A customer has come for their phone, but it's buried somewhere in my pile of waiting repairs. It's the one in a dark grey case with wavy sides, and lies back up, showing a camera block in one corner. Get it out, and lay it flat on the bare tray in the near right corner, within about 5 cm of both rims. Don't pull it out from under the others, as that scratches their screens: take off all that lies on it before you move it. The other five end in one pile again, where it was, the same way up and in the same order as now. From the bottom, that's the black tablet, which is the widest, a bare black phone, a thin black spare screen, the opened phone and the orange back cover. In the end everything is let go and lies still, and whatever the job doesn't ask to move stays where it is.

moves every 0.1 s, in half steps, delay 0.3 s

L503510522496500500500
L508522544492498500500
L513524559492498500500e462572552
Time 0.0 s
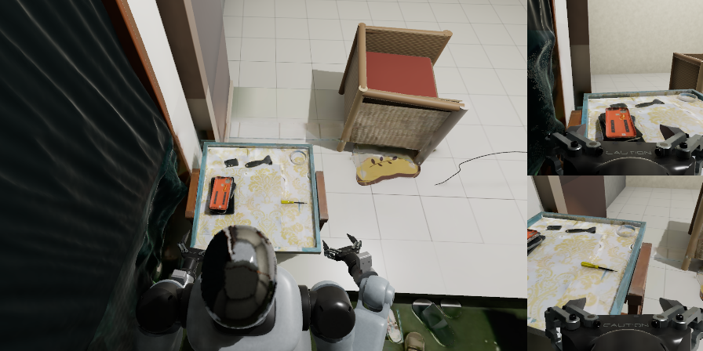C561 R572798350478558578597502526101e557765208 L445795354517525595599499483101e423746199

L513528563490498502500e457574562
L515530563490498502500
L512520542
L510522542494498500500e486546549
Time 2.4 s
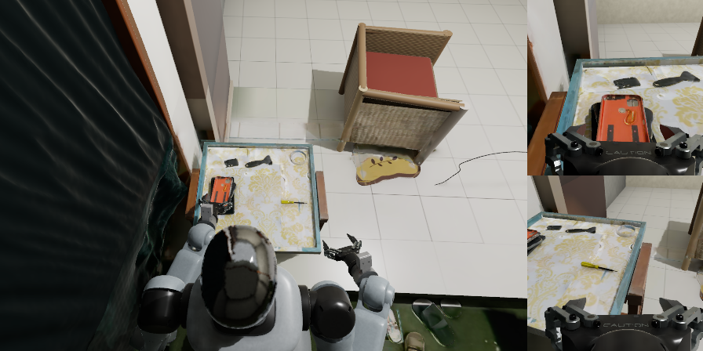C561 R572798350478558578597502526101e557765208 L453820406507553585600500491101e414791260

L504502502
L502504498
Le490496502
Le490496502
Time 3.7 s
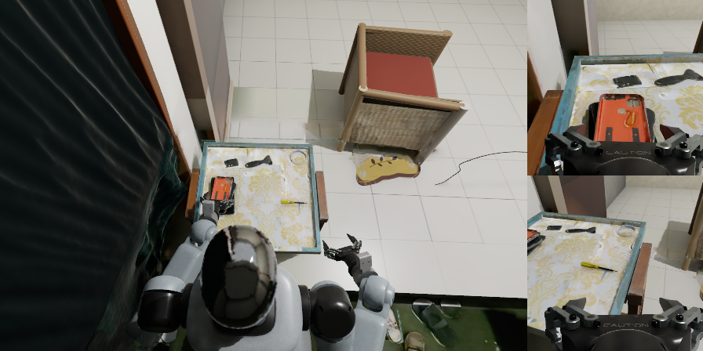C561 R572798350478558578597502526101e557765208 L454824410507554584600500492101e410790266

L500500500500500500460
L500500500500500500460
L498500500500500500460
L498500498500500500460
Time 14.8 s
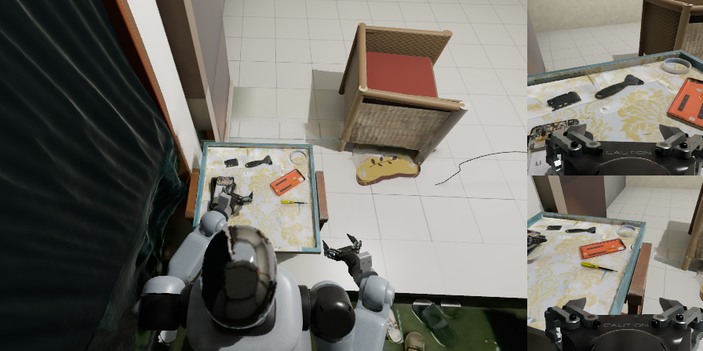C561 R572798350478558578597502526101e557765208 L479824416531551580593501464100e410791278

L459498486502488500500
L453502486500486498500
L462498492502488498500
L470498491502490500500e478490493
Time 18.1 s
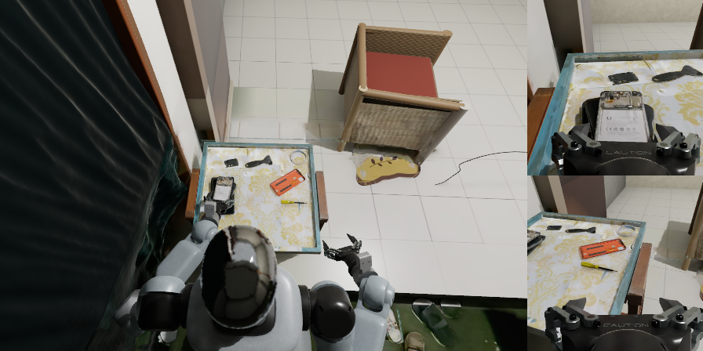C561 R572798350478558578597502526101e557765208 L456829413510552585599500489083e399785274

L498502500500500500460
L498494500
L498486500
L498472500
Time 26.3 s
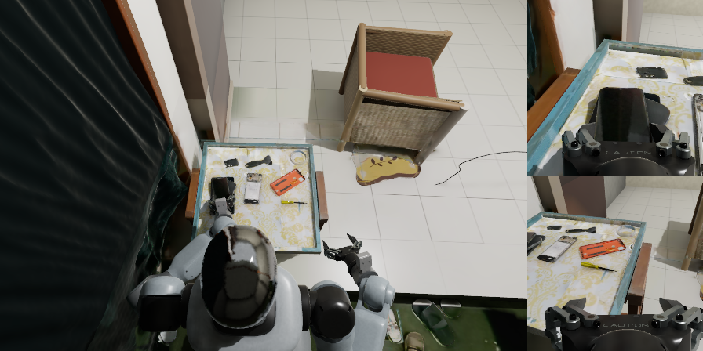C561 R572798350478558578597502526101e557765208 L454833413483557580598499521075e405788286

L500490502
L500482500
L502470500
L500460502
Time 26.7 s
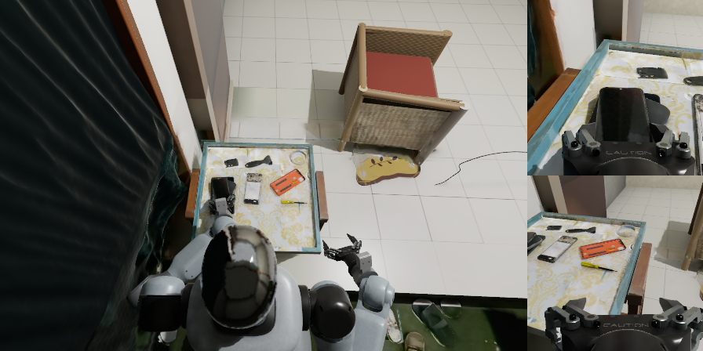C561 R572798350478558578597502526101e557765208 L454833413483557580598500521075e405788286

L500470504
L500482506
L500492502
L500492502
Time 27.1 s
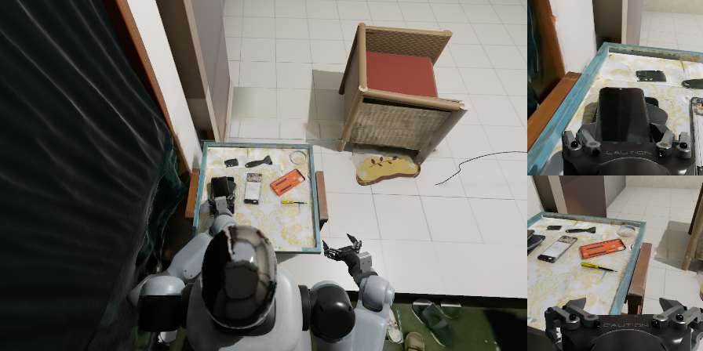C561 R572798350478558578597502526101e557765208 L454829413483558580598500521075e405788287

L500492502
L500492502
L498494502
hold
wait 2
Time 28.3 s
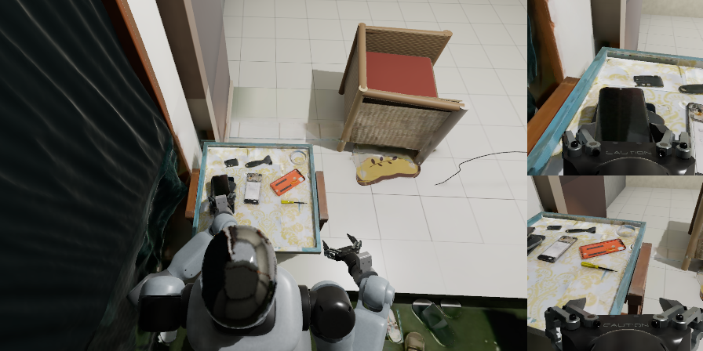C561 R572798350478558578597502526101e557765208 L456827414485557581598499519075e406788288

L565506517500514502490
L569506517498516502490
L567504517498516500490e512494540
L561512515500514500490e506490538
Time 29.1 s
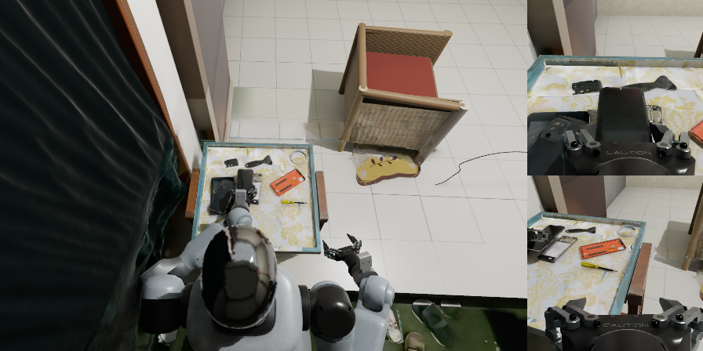C561 R572798350478558578597502526101e557765208 L483827422502557582600499498075e412788301

L510518502
L508520502e497494514
L506520500e495492516
L502518500
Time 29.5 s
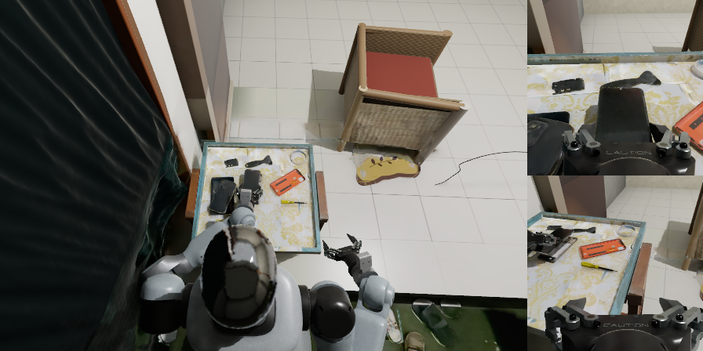C561 R572798350478558578597502526101e557765208 L489830423507557582600499492075e414787304

L500520498
L504520500
L506518500
L504514498500502502527
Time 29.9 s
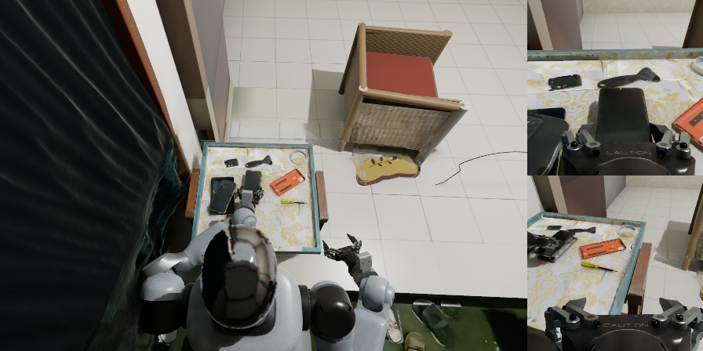C561 R572798350478558578597502526101e557765208 L490833423507557582600499492075e414787306

L502508500500502502527
L500504500500500500524
L500508496498500500509
L500510496
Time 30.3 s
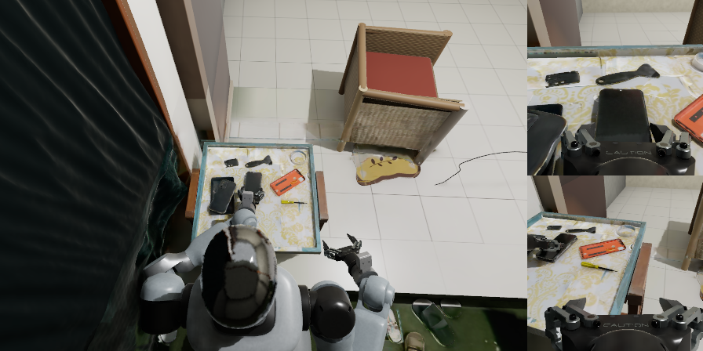C561 R572798350478558578597502526101e557765208 L490835424507557582600499492085e414787306

L500508496
L500508496
L500504498
hold
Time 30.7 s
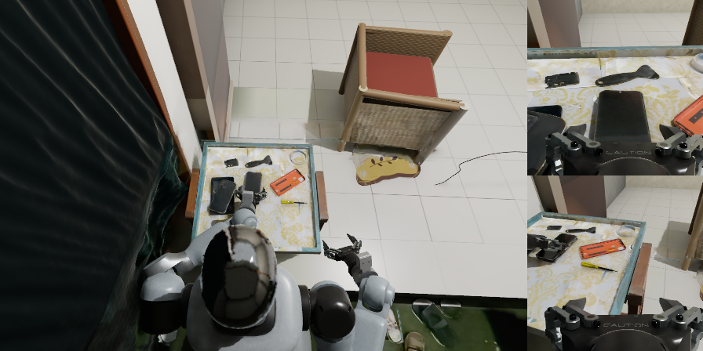C561 R572798350478558578597502526101e557765208 L490835424507557582600499492100e414787306

hold
hold
L492474494
L483448489
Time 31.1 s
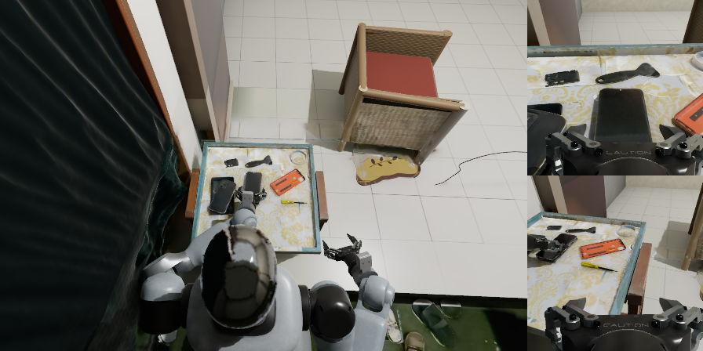C561 R572798350478558578597502526101e557765208 L490836423507557582600499492100e414787306

L465452478504500500500
L457474468
L453492468504500500500
L465484478
L477490483
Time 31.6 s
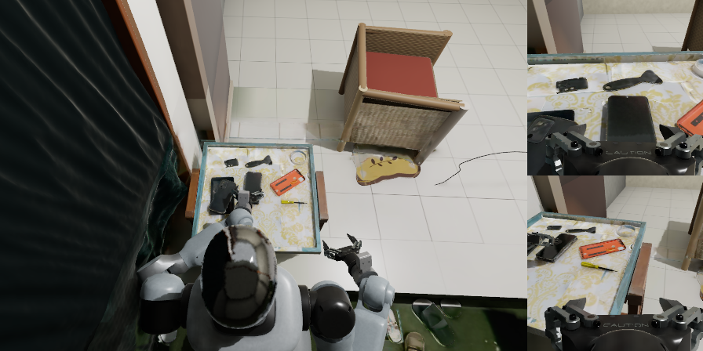C561 R572798350478558578597502526101e557765208 L487829421507557582600499492100e410786304

L483490489
L481494489
L481496489502500500500
L486496491
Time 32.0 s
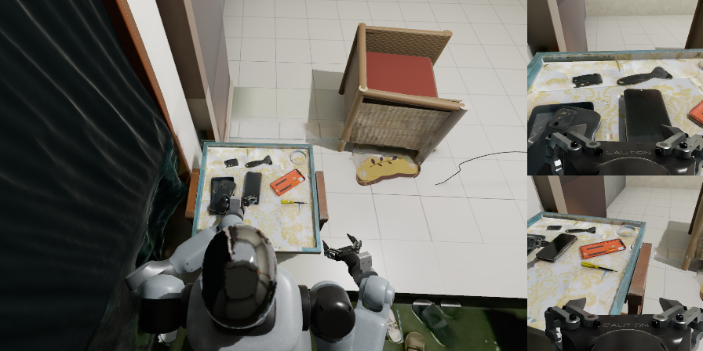C561 R572798350478558578597502526101e557765208 L479828416507556583600500492100e402784298

L488496493
L488496493
L488494493504500500500
L490494492
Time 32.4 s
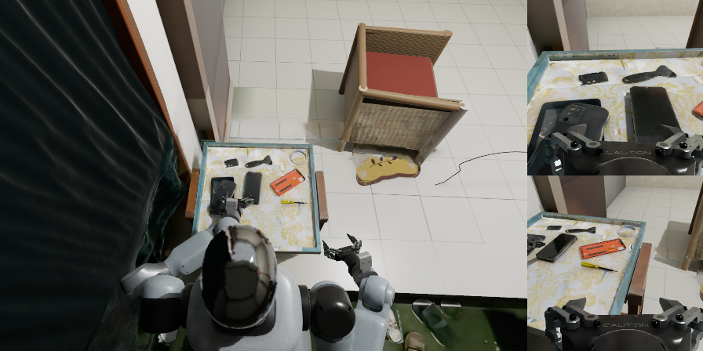C561 R572798350478558578597502526101e557765208 L475828413507556583600500492100e398782296

L496496496
L500496500
L500496500
L500496500
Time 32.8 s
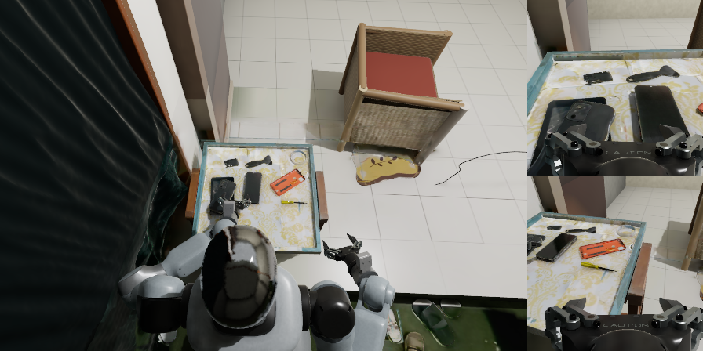C561 R572798350478558578597502526101e557765208 L473828412507555584600500492100e396782294

L500496500
L500496500
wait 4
Le517514479
Le534528458
Le544534452
Le548532452
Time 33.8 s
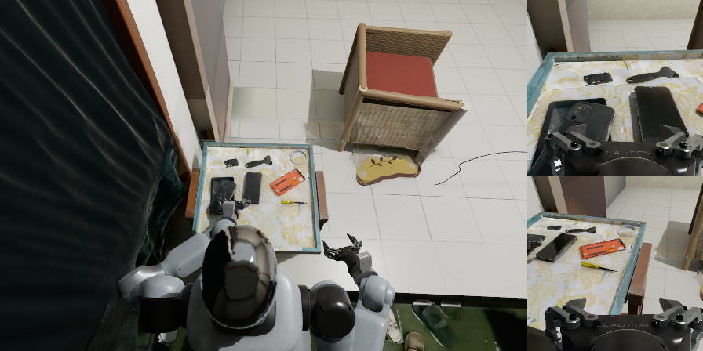C561 R572798350478558578597502526101e557765208 L473828412507554584600500492100e397782293

L496502500e556534445
L494504498e563534441
L492506496e567532439
L490508496e573530439
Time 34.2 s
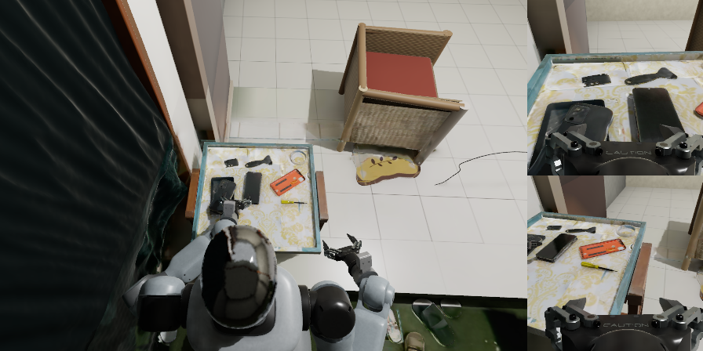C561 R572798350478558578597502526101e557765208 L474827412508553584600500491100e403787285

L490508496e577528440
L488510497e582524442
L490510494e586520444
L490512494e535508474
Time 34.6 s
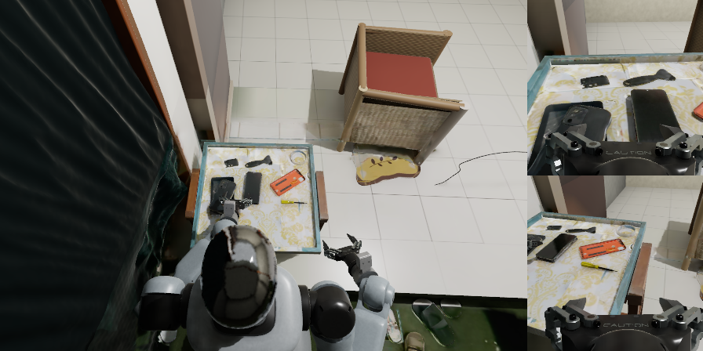C561 R572798350478558578597502526101e557765208 L474826412508553584600499491100e413792277

L490512494e537508474
L494504498e517504487
L498508494e531506481
L496500500e502500498
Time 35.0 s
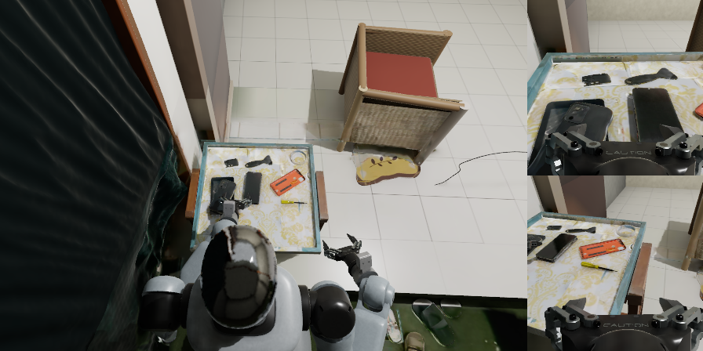C561 R572798350478558578597502526101e557765208 L473827412507553584600499492100e420794272

L500504496e518504489
Le496500504
Le514502493
L498498502e492498506
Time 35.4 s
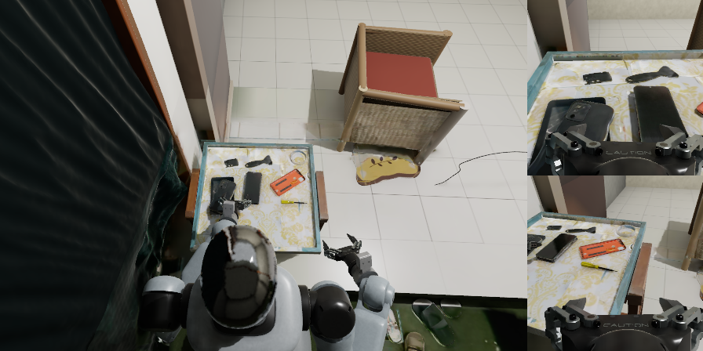C561 R572798350478558578597502526101e557765208 L473828412507554584600500492100e423795270

Le512502495
L498498502e490498506
Le512502495
L498498502e490498506
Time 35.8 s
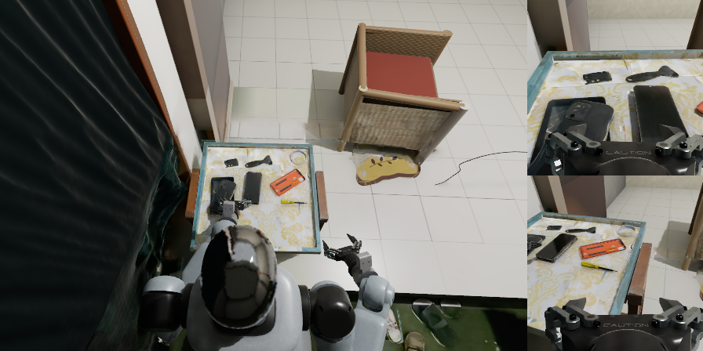C561 R572798350478558578597502526101e557765208 L473828412507554584600500492100e423795270

Le510502496
L498498502e490498506
Le512502495
L498498502e490498506
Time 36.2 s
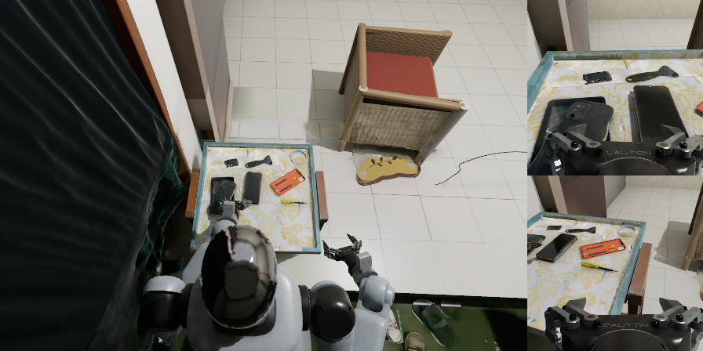C561 R572798350478558578597502526101e557765208 L473828412507554584600500492100e423795270

Le510502496
L498498502e490498506
Le512502495
L498498502e490498506
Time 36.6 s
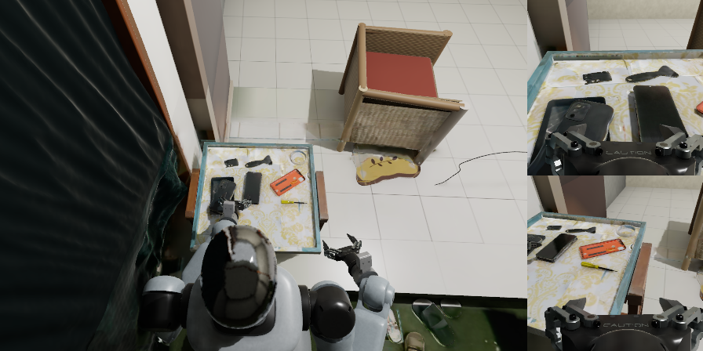C561 R572798350478558578597502526101e557765208 L473828411507554584600499492100e423795270

Le510502496
L496498502e490498506
Le510502496
L498498502e490498506
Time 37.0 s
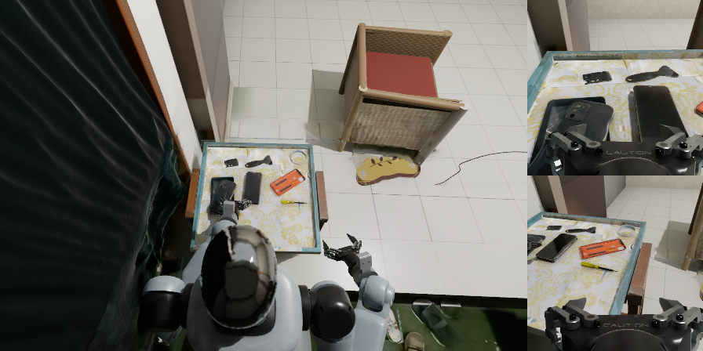C561 R572798350478558578597502526101e557765208 L473828412507554584600500492100e423795270

Le512502495
Le490498506
Le510502496
L498498502e490498506
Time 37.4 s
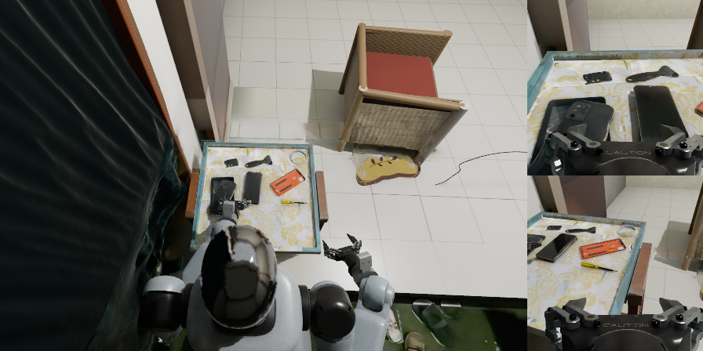C561 R572798350478558578597502526101e557765208 L473828412507554584600500492100e423795270

Le512502495
Le490498506
Le510502496
L498498502e490498506
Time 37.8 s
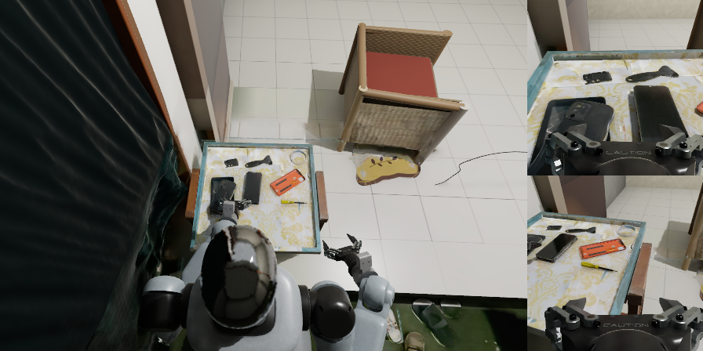C561 R572798350478558578597502526101e557765208 L473828412507554584600500492100e423795270

Le512502495
L498498502e490498506
Le510502496
L498498502e490498506
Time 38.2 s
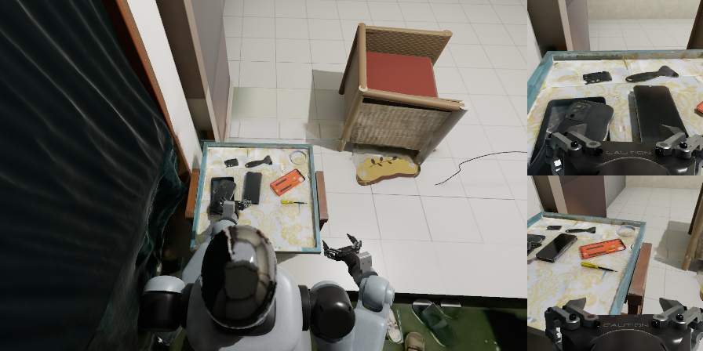C561 R572798350478558578597502526101e557765208 L473828412507554584600500492100e423795270

Le512502495
L498498502e490498506
Le510502496
L498498502e490498506
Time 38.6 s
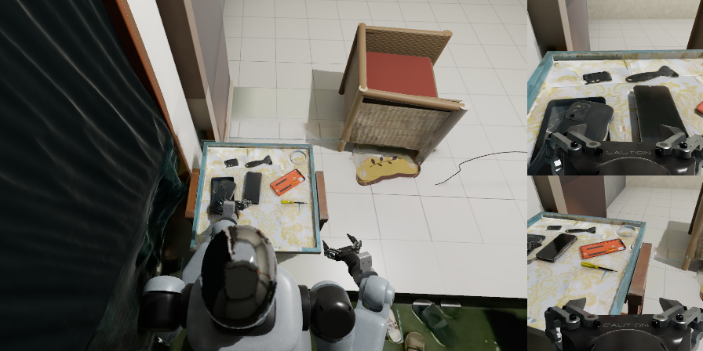C561 R572798350478558578597502526101e557765208 L473828412507554584600500492100e423795270

Le512502495
L498498502e490498506
Le510502496
L498498502e490498506
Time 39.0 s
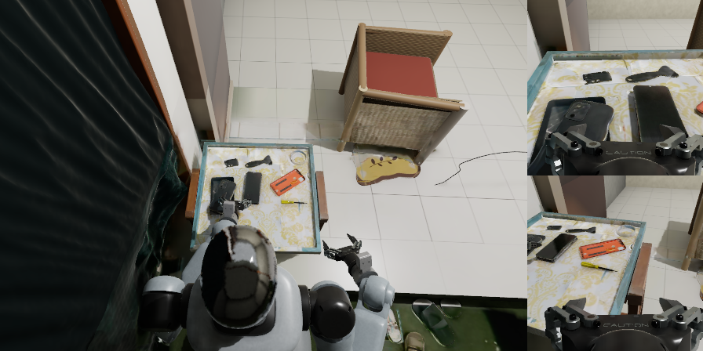C561 R572798350478558578597502526101e557765208 L473828412507554584600500492100e423795270

Le512502495
L498498502e490498506
Le510502496
L498498502e490498506
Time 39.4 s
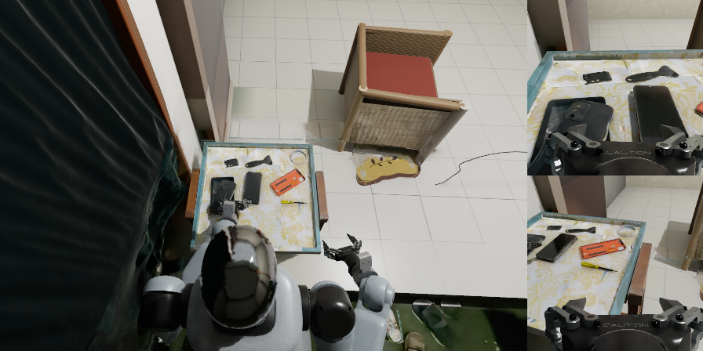C561 R572798350478558578597502526101e557765208 L473828412507554584600500492100e423795270

hold
L498498502
hold
hold
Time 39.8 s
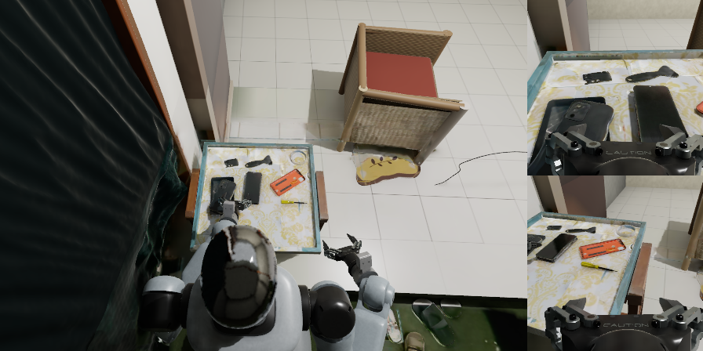C561 R572798350478558578597502526101e557765208 L473828411507554584600499492100e423795270

hold
hold
hold
hold
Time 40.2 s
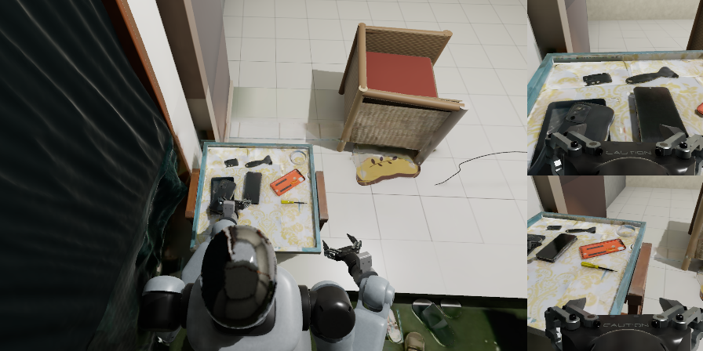C561 R572798350478558578597502526101e557765208 L473828412507554584600500492100e422795271

hold
L498498502e500500500
L494494506502502498500e504500496
L487490513504506498500e505500488
L477488513506508498500e507500482
L470488511506510498500e509500478
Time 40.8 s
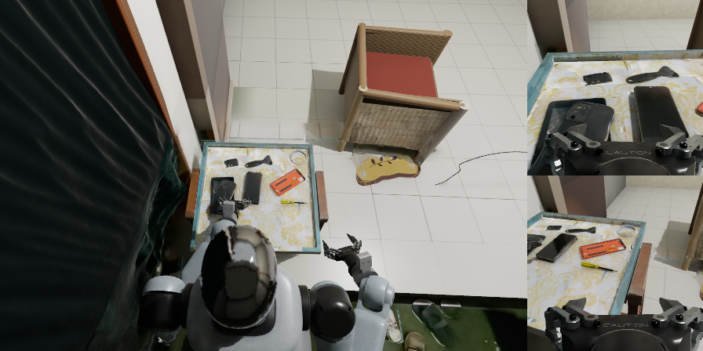C561 R572798350478558578597502526101e557765208 L473828412508554584600499491100e422795270

L464490508504512500500e511500475
L460494504502512500500e513500475
L458500496500512500500e513500473
L455506488498512502500e513498473
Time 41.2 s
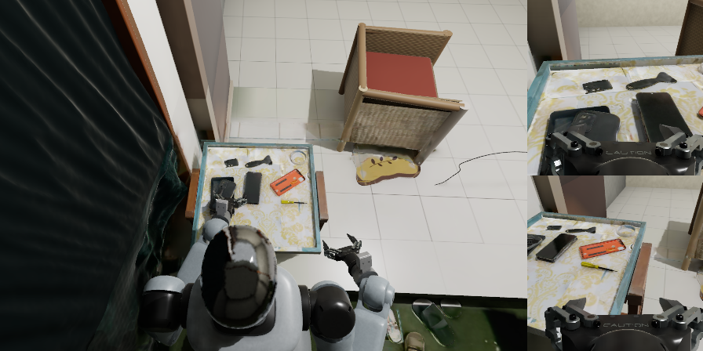C561 R572798350478558578597502526101e557765208 L470826414514551585599498484100e423795267

L455510482498510502500e511498475
L461512482498508502500e509498478
L469510483496506502500e507498484
L481504489e506500492
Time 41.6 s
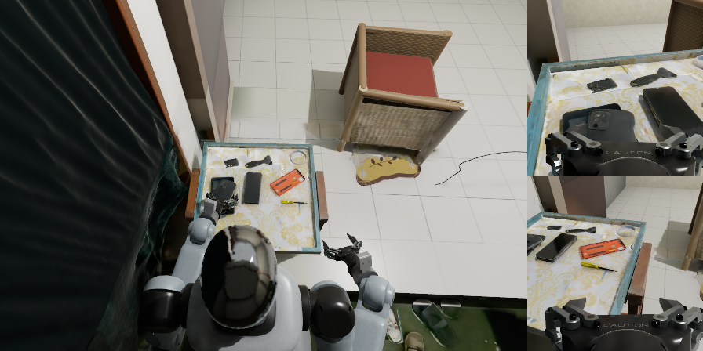C561 R572798350478558578597502526101e557765208 L461826413523551583596499473100e426794262

L492500496e502500496
hold
hold
hold
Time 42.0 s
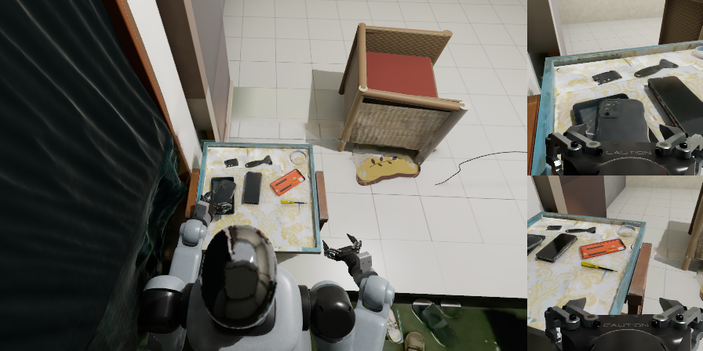C561 R572798350478558578597502526101e557765208 L456828410526553581595500470100e427794260

hold
L498514502496500500500
L500530506492500502500
L502538508e473498519
L504536506e467496514
L500526500498502502460
L502510500500502500460
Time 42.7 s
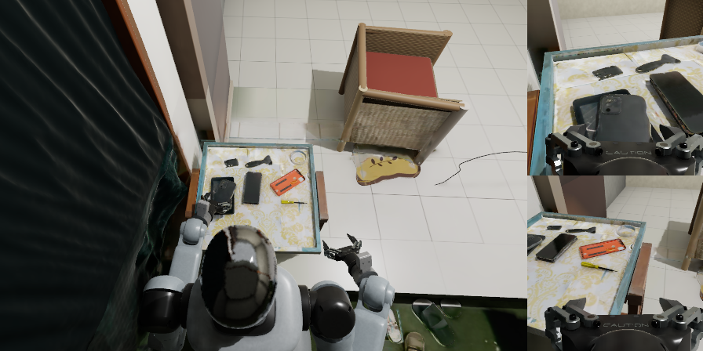C561 R572798350478558578597502526101e557765208 L456831411526555580595500470100e427794261

L502500502500500500460
L500502500500500500460
L500502500500500500460
L500502500500500500460
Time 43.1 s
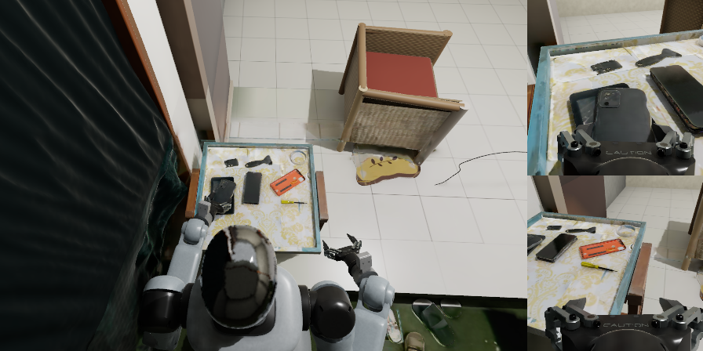C561 R572798350478558578597502526101e557765208 L457835411526556579595500469083e422794263

L500492500
L500482500
L500468500
L500454502e468492507
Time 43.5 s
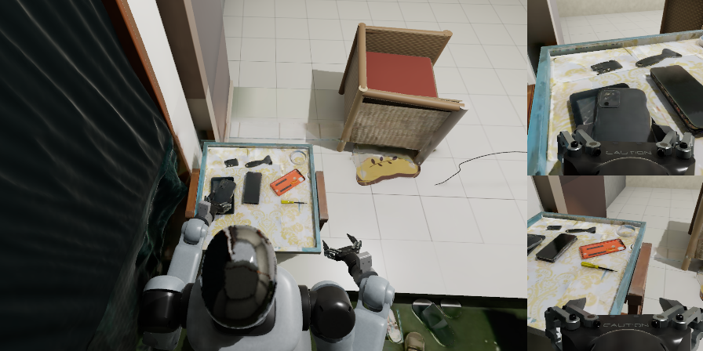C561 R572798350478558578597502526101e557765208 L457835412526555579595500469083e423794263

L498464504e468492507
L502482504
L506494502
L502494502
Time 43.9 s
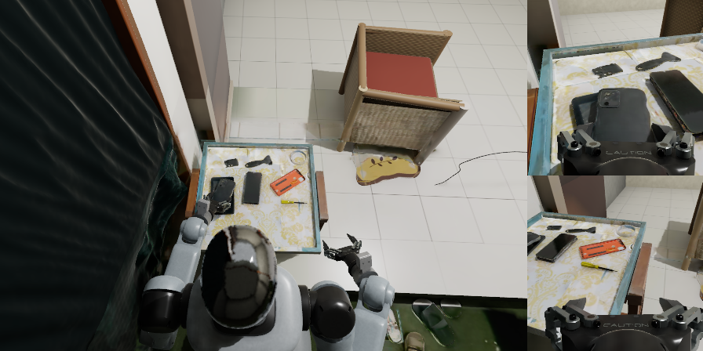C561 R572798350478558578597502526101e557765208 L456831411525557578595499470083e420793263

L502494502
L502494502
L502494502
L502496502
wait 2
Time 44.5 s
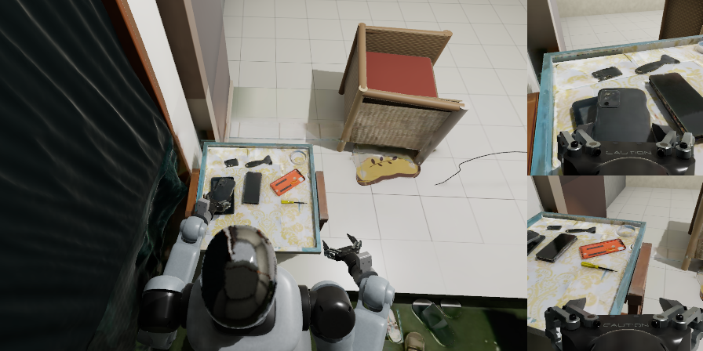C561 R572798350478558578597502526101e557765208 L456829411526556579595500469083e418793264

hold
L520498491500508500490
L537498480500518500490
L553498470500524500490
L558502463500528500490
L551502468500524500490e450482508
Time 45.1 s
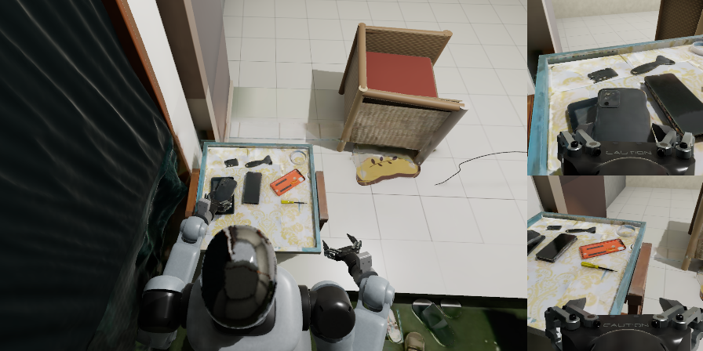C561 R572798350478558578597502526101e557765208 L459829410529556578594500465083e417792264

L547504470498522502490e451482514
L557500467500528502490
L553498470500524500490
L549502470500522500490
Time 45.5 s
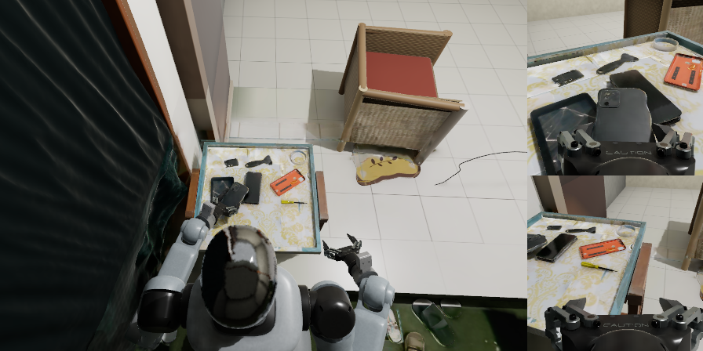C561 R572798350478558578597502526101e557765208 L470829404542556571586499449083e409790265

L559500467500528500490
L547502472500524502490e469486527
L543506472500522502490
L555508466498526502490
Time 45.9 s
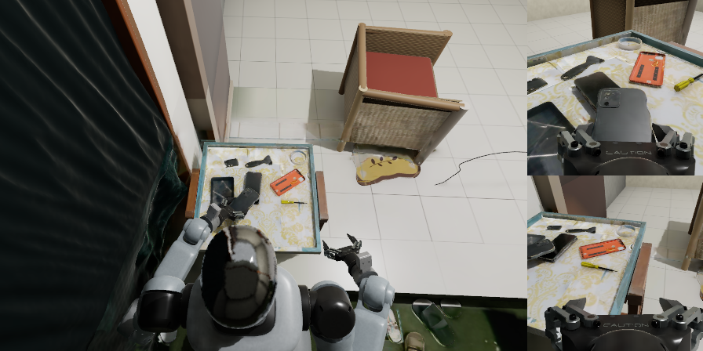C561 R572798350478558578597502526101e557765208 L483828397555555562575499434083e403787268

L549506470498524502490
L545504472500524502490
L553508466500526502490
L547506472498522500490
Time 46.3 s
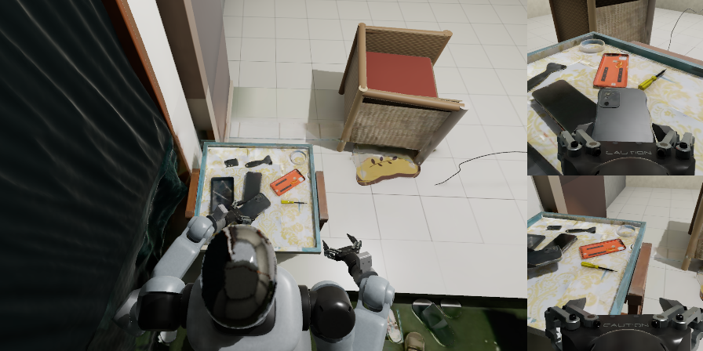C561 R572798350478558578597502526101e557765208 L494827391566555551562499421083e399785274

L547506472498522500490e492492540
L553506468500526502490e494492546
L547508468500524502490
L545508470500524502490
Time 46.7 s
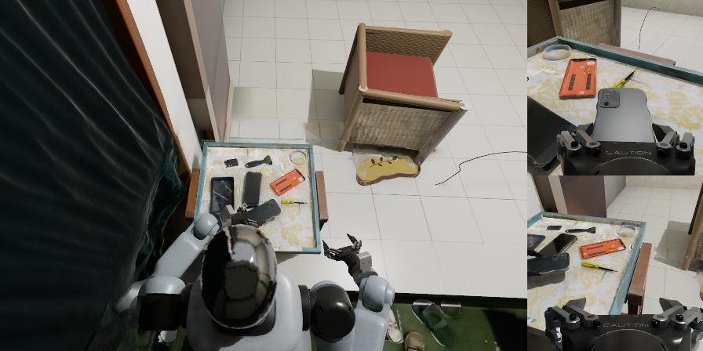C561 R572798350478558578597502526101e557765208 L505827384574555539547499412083e398785281

L555506468498526502490
L547504474498522500490
L547506472500522500490
L553510468500526502490
